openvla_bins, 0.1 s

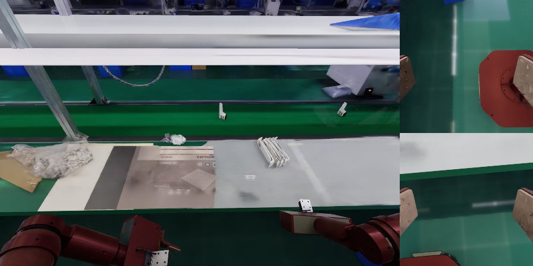R 296 260 590, 4 27 96, 100 5 -6, 74. L -63 313 436, 63 57 52, 1 66 -75, 74. Base. Head 0 42. Camera 686, 1 -74 -67

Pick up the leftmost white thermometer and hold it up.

128 128 128 128 128 128 255 128 128 128 128 128 128 255 132 130 128 128 128
